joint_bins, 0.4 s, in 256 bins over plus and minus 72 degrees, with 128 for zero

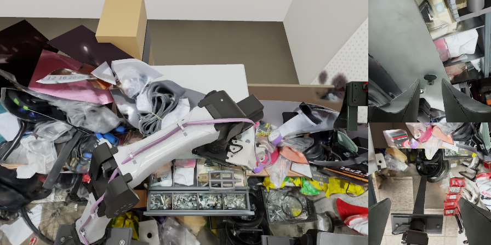R joints -10 85 111 -87 -6 -11, 273 -347 1467, 49 2 -87, 4 -100 -1, 87. L joints -56 122 122 -89 -1 51, 243 8 1318, 3 -1 -100, -96 29 -3, 26. Camera -8 46 1953, 47 2 -88, 5 -100 1

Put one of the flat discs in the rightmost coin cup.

128 128 128 128 128 128 255 128 127 122 133 128 128 79
